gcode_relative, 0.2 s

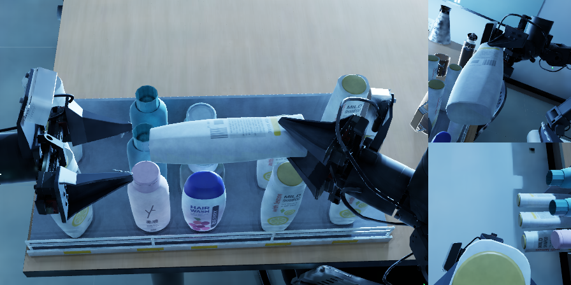R 346 -114 329, 57 82 -8, -4 -7 -100, 39. L 319 82 338, 11 -99 -1, -95 -10 31, 84. Camera 5 1 872, 52 -4 -85, -1 -100 4

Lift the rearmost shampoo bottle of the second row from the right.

T1 G91 G1 X-4.3 Y1.9 Z-2.6 A1.8 B0.1 C0.3 S0.0
T2 G91 G1 X0.0 Y0.0 Z0.0 A0.0 B0.0 C0.0 S85.0
